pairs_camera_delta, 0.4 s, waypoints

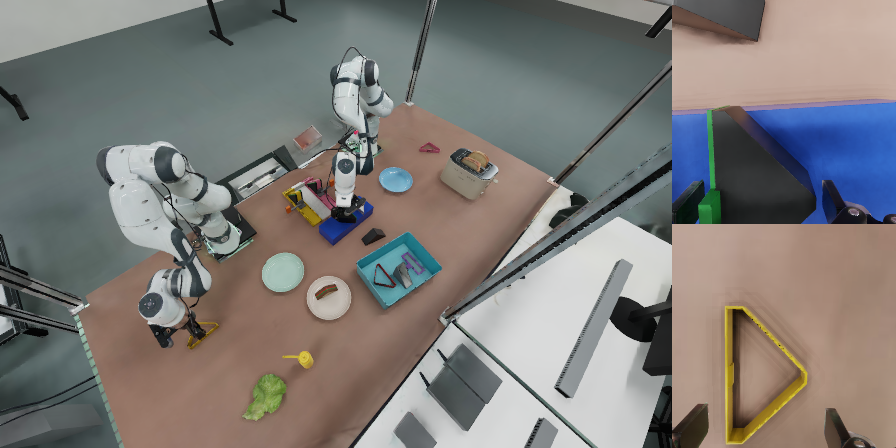R -568 414 1089, -5 49 87, -70 -63 32, 84. L 38 -46 1361, 0 55 84, -76 55 -36, 84. Camera 1204, 0 -55 -83

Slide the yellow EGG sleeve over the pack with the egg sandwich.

R: position x=-8 y=+35 z=+21 rotation rx=+1.9 ry=-2.6 rz=+1.5 grip=+1 | L: position x=+0 y=-13 z=-19 rotation rx=-0.2 ry=-0.4 rz=-0.2 grip=+1
